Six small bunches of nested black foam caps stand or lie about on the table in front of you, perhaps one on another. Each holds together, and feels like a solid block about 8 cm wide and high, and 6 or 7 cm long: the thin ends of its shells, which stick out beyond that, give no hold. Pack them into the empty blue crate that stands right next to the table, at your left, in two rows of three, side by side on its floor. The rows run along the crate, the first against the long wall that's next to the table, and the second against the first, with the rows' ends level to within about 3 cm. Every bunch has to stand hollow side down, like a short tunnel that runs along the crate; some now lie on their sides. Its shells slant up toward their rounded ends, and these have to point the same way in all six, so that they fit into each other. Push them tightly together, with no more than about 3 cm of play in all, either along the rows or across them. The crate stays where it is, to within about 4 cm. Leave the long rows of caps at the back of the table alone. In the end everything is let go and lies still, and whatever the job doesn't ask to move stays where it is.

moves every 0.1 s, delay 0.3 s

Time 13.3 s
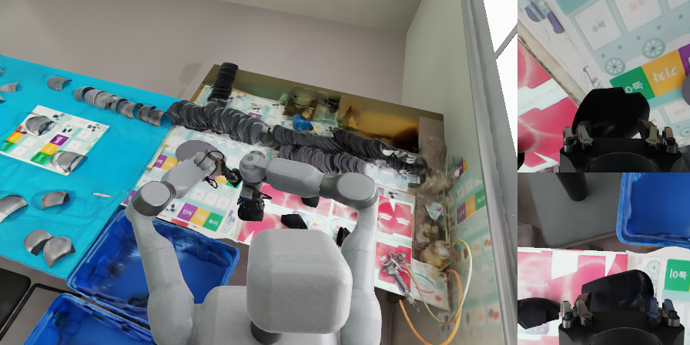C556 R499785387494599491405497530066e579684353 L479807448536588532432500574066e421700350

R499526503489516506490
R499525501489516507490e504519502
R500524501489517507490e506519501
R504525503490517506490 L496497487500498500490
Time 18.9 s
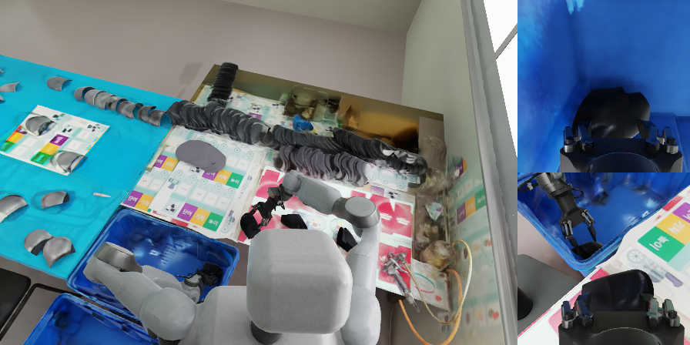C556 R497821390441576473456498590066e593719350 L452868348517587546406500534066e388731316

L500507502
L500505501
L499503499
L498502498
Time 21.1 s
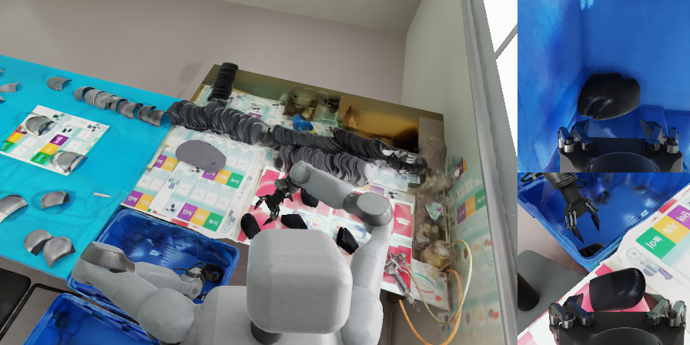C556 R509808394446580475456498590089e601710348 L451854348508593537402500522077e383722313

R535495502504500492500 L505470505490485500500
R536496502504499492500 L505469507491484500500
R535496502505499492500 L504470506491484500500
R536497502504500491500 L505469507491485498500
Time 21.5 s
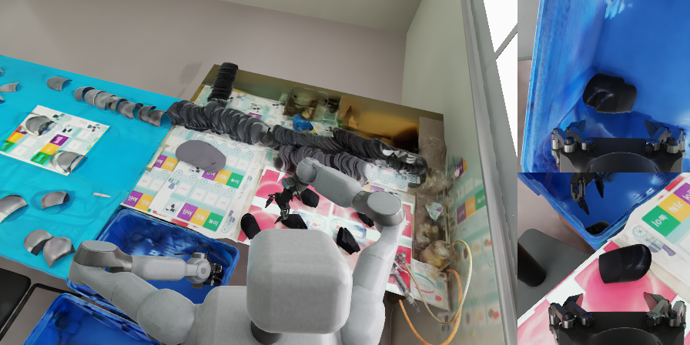C556 R523807395455587479455498589089e606703346 L452843348500598521400500499088e382718312

R535498502504500492500 L506470507492485498500
R535498502504499492500 L505469508493483498500
R535499501504499492500 L505470508492483498500
R535498501504500492500 L505470510493483497500
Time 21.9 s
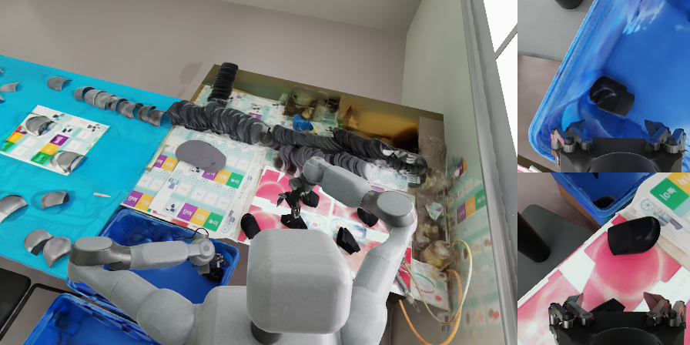C556 R536806396466593484454498589089e611698343 L453832349498600506403499475088e382714313

R535498501504500492500 L505470511494483497500e498497497
R535498501505500492500e509485490 L506470511494483497500e497497496
R534499501505499492500 L506470511495482496500
R535498501504499492500 L507471512496481496500
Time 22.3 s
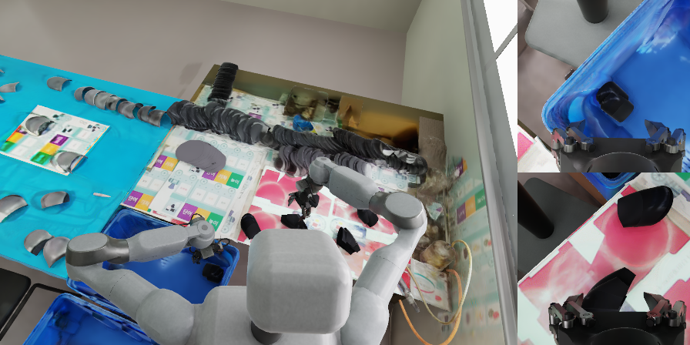C556 R550806397477597490453498588089e615693339 L455820351502600494412499452088e382712314

R535498501504500492500 L508471513496481496500
R535499501504500492500 L511472514496482496500
R534499500504499493500 L512473516497482497500
R534499501504499493500 L515475517498481497500
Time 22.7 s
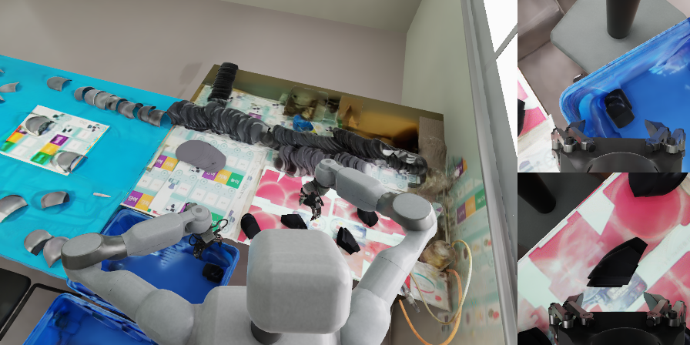C556 R564807399489599496452498587089e618689336 L458808354511599487428499431088e381710313

R535499501504500492500 L517477518498481497500
R535499501505500492500 L519482520499481497500e507492511
R534499500505500492500 L521485522500481497500e508492513
R534499499504500493500 L521491522500482498500
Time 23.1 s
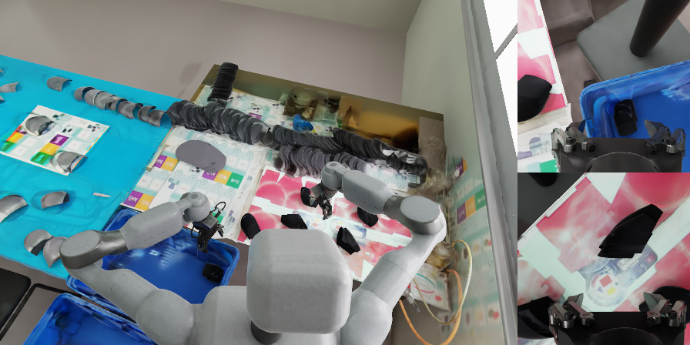C556 R577807400499600502450498587089e622687332 L464799360520597487450498413088e382709315

R533499500504499493500 L522494523500482499500
R534499501504500492500 L524497523500481499500
R534499500504500492500 L525500523500481499500
R534499500504499492500 L524501522500481500500
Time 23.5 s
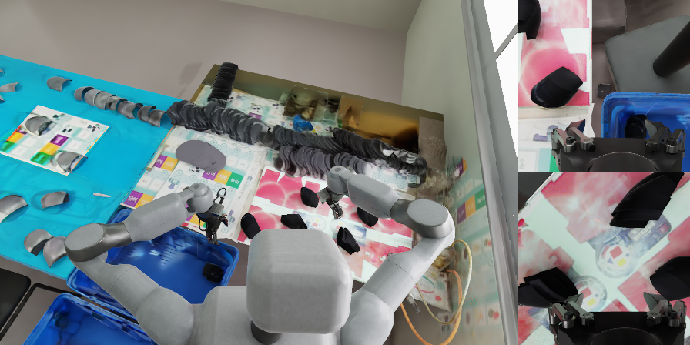C556 R591807401510599509449497586089e625685329 L472794369526596493476499403088e386706321

R534499500504500493500 L521501523500481502500e544411535
R533499500504500493500 L514503527501480505500e552418532
R534500500505500492500 L512505530501478506500e555439527
R534500499505499492500 L513507527501480506500
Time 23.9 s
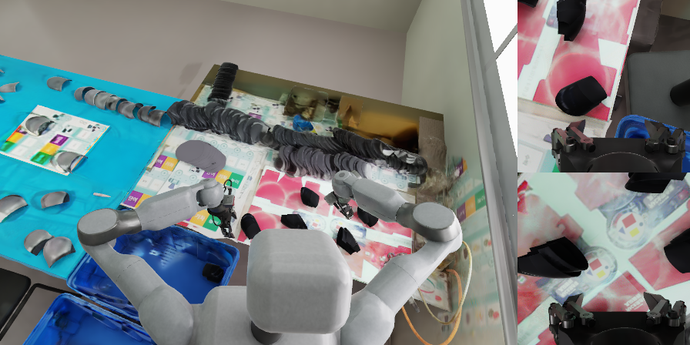C556 R604807402521596516448498586089e628684326 L485794376530595498502497400088e396695331

R532500498504499493500 L513509523501483505500
R521500499502500496500 L509506514500490504500e536481512
R516500499502500497500 L503506508500493503500e526485507
R517499501502500496500 L500507506500494502500
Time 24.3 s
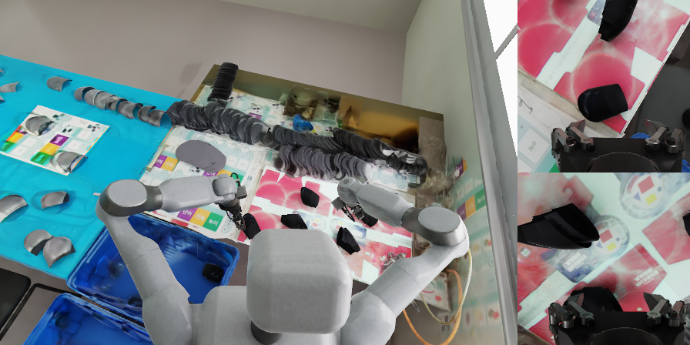C556 R618807403532592523447497585089e630683323 L492797386524597506532498405088e414675341

R518500499502500496500 L499509503500495502500
R514500500502500497500 L500508502500495502500e518491504
R511500499 L502506501499496501500e523486503
R508499499501500498500 L499503503
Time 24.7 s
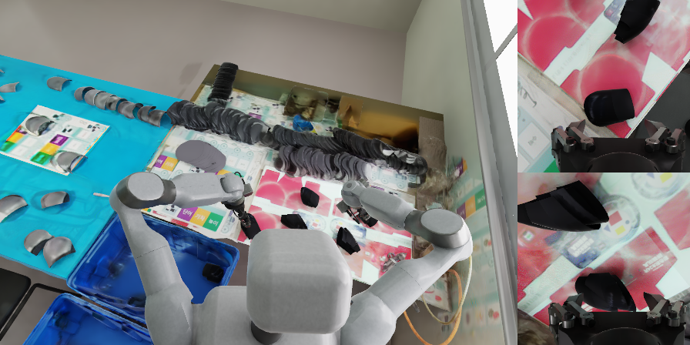C556 R624807404536590525446498584089e631683321 L492800389520598508540499408088e423671345

R508499500 L498503504501498501500
R507500500501500499500 L500503502500497501500e519488501
R507499500501500499500 L501504500e525485501
R508499499501500498500 L498502503501498502500
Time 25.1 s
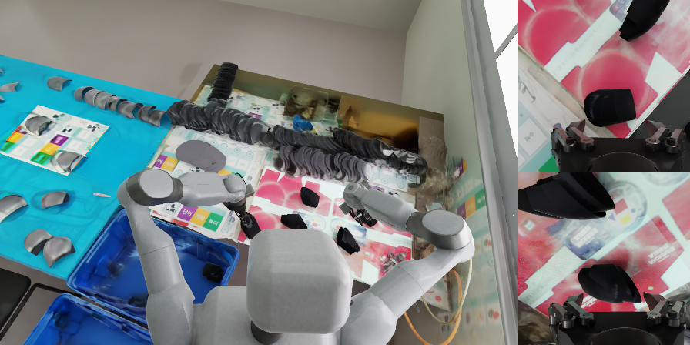C556 R628807404539588527446498584089e632683320 L493802389518598508544499410088e430669346

R506499500 L497502502
R502500499 Le510494499
Le510493499
hold
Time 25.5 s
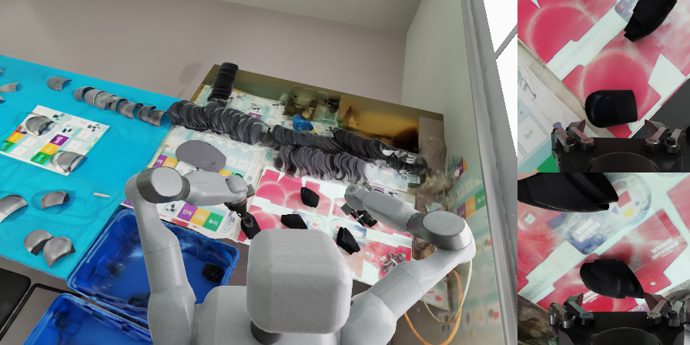C556 R631807404540587528446498584089e632684320 L493803390517598509547500412088e435666347

hold
hold
hold
hold
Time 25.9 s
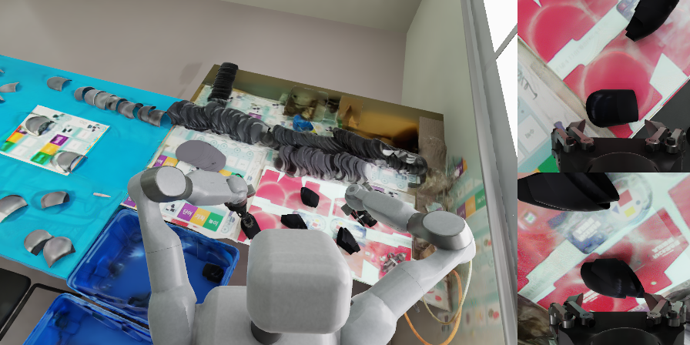C556 R631807404540587528446498584089e632684320 L493803389517598509547500412088e437665347

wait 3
R505511503500498500500 L502513501
R510523506500496500500 L504526501
R515530504 L504534501
R515531504499498499500 L504533503
R514530507 L504533504
R514529507 L503532504
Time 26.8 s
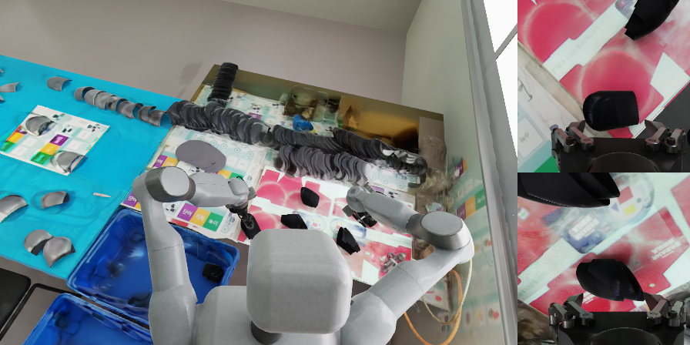C556 R634813406539587530443497582089e632687321 L495811389517598509547499412088e439670350

R509519504 L501521502
R502508502500500500460 L500508502500499500460
R498502502500500501460 L500501503500499500460
R498500502500500501460 L500500502500500500460
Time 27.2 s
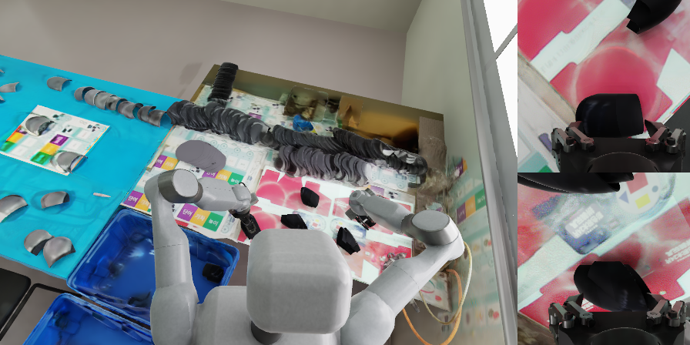C556 R639823408540587530442498582089e630691325 L496823390517598508547499412088e442678353

R499500501500500500460 L500501501500500500460
R499501501500500500460 L500501500500500500460
R499501501500500500460 L500501500500500500460
hold
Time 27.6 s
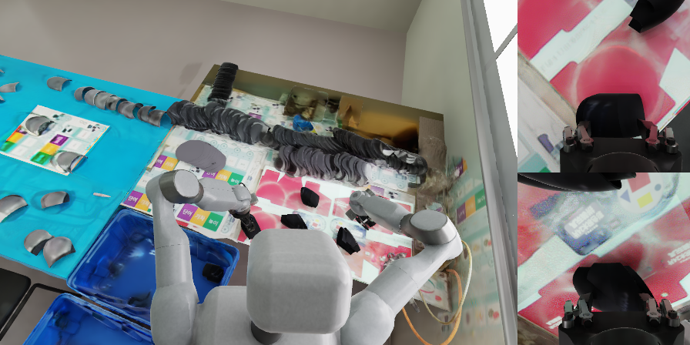C556 R639823409539587530442498581061e630692325 L496822391517598508548499412067e442679354

R499493500 L500493500
R499485500 L500486500
R500472501 L501472501
R502464500 L501464501
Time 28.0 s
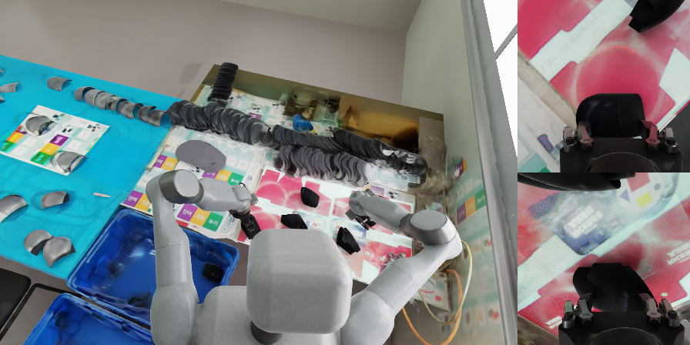C556 R639823409539587530442498581060e630691324 L496822390517598508548499412066e442678353

R502475501 L501475501
R502489501 L501491499
R502499498 L500499497
R502500499
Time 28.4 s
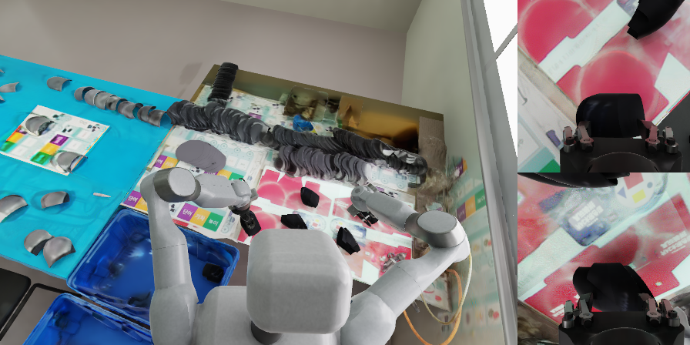C556 R638812409539587531442497581060e632688322 L496812391517598509547500412066e441672351

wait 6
R495482500500499501490 L497485498500508500490
R490465500499498502490 L494470497500517500490
R478461503500497502490 L485466497501519500490
R471468503500496502490 L477472492501518500490
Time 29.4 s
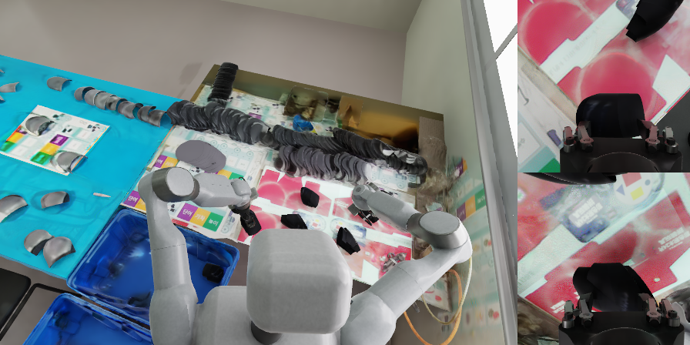C556 R638811408539587529442499581060e633685320 L496810389518598507543498410066e440669349

R464480501499495503490 L470480487500517501490
R463484502499496503490 L469485487500517501490
R462489501499495503490 L472491488500515500490
R461491501499494503490 L475495489500512500490e478496490
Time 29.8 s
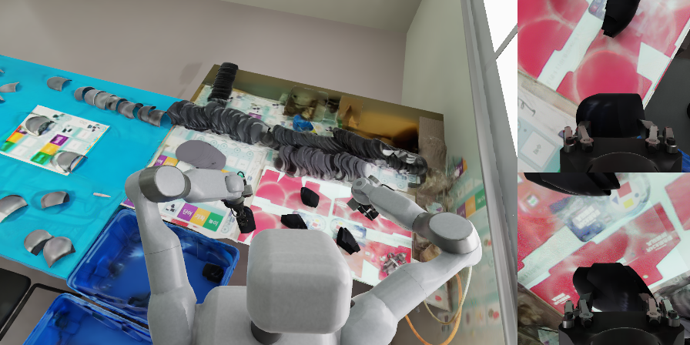C556 R629799408535589530438498578060e633680317 L488798387519598503517499401066e435660343

R462494500498494503490 L476497489500512500490e478499491
R461495500498493503490 L479497489499512500490
R461496500498493503490 L478497490500512500490
R461497500497492504490 L476498491500512500490
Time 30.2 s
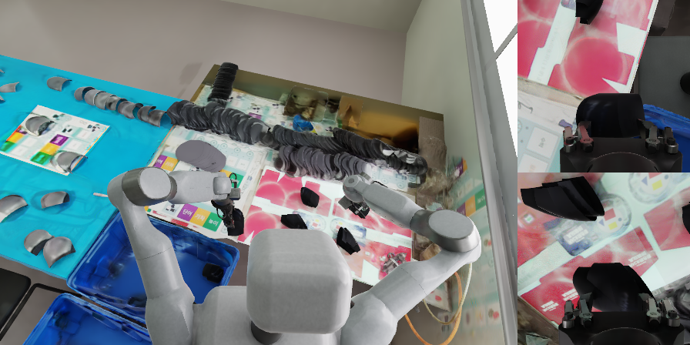C556 R616796407530591529433498574060e631678318 L478795382519598499497500400066e429655338

R461498500497492504490 L475499489500511501490
R462499500497492503490 L476499490500511501490
R460501499496491503490 L477500489500512500490e484499491
R460501499496490504490 L476500490500512500490e482501491
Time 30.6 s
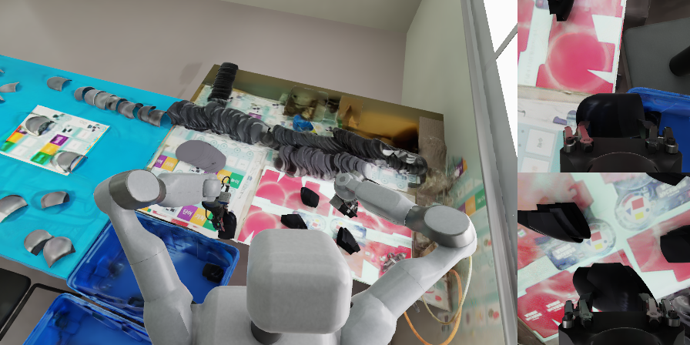C556 R602794406523593528426498567060e628676321 L469794378518598496480500402066e423653334

R461500499497490504490 L477501489499512500490
R462500499497490503490 L477501490500512500490
R460501498496489503490 L476502490500512500490
R460501499496489503490 L476502490500511500490
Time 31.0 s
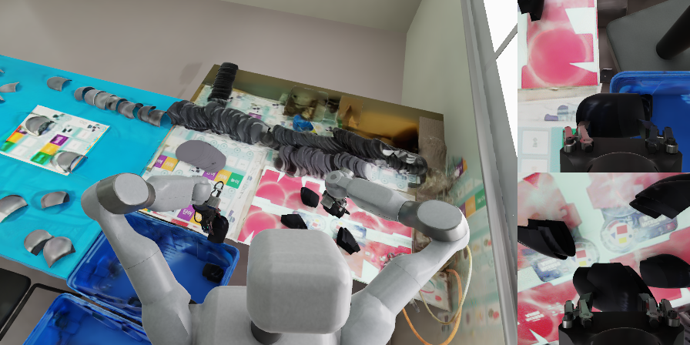C556 R588794405515595526418497558060e625675325 L460794374518598492462499407066e418653330

R462500500496489503490 L476503490500511500490
R462500500496488503490 L477505490500512500490
R462500500496487502490 L478507490500512500490
R461500499496487502490 L478508491500512500490
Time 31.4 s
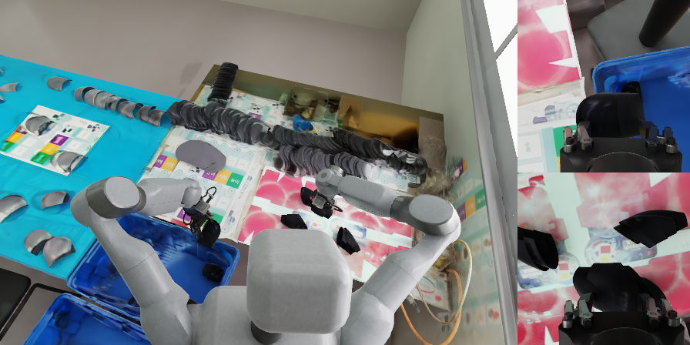C556 R573795403508597522410498544060e620674330 L451795369516598490447500415066e414652327

R460500499496487502490 L479510491500512501490
R461500499496487502490 L479511491500511501490
R461500500496486501490 L481514490499511500490e486512498
R461500500497485501490 L482517490499512500490e485515500
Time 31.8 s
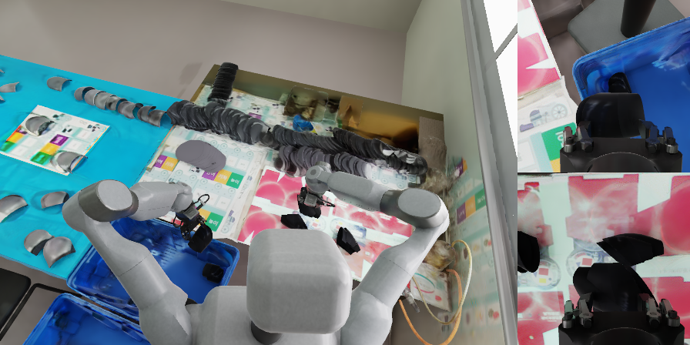C556 R559794402503599517404498527060e614674335 L442798366513598487433500426066e410654325

R460500499497485501490 L485519493499512500490
R461501499497484501490 L486520494500512500490
R461501500498484501490 L486522494500511500490
R461501499498484500490 L487522493499511500490
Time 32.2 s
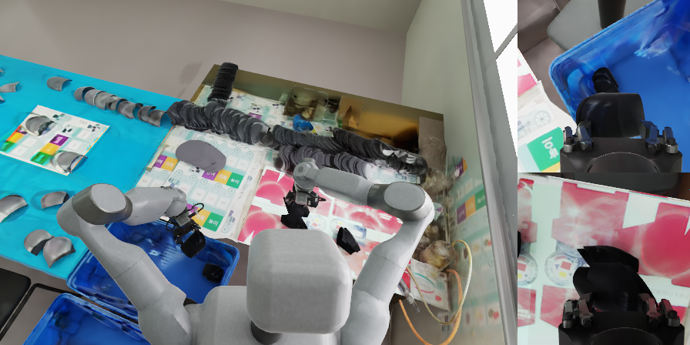C556 R546794401499599511400498507060e606674340 L436804362511598484421499439066e406658325

R460500498498483500490 L489523495499512500490
R459500498499482501490 L490524496500512500490
R460500498500482501490 L493525497500512500490e495520508
R461501498500482501490 L495525497499512500490e497521509
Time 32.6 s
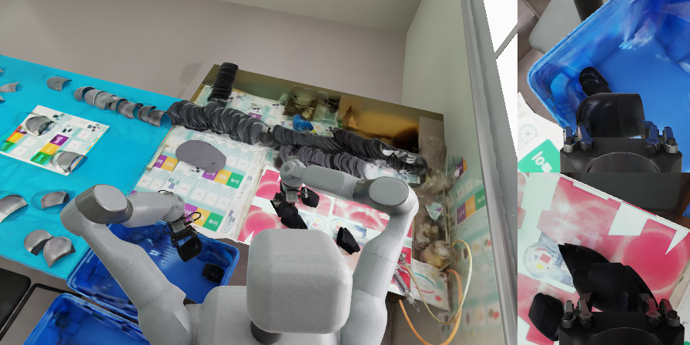C556 R532794400497600507401498484060e597675345 L431812360508598483411499454066e404663328

R460501498501481501490 L497525498499511499490
R460501497502481501490e458477504 L497525499500511500490
R461502496502480502490 L497526499500512500490
R469500501504480499490 L498526499500513500490
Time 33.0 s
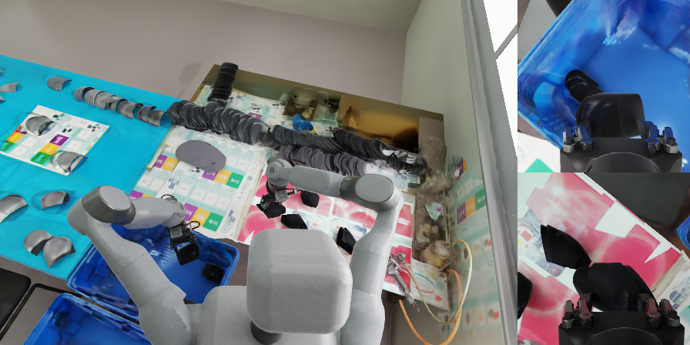C556 R518794400494600507409498459060e587674348 L429822358505598481405499470066e403671331

R470502501504481500490 L499526500500512500490
R468504499504481502490 L500525500500512500490
R469507497504481504490 L500526501500512500490
R468509495503481505490 L500526501500512500490
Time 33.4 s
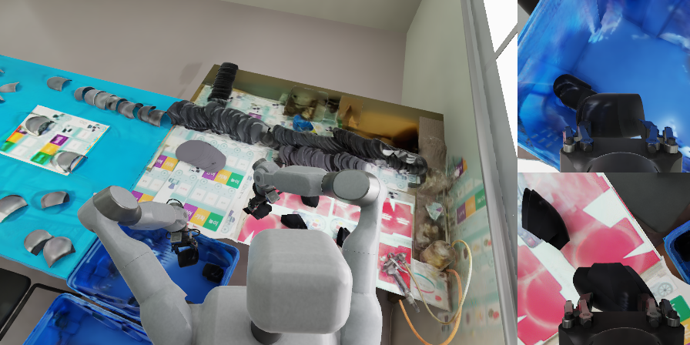C556 R503795399489599509424497435060e575669349 L428832358502598481401499487066e405679336

R469511495503482506490e492509505 L500526500500512500490
R470513496503483507490e491508504 L500526500500513500490
R477516496503482506490 L500526500499513501490
R479519496503482507490 L500526501499512501490
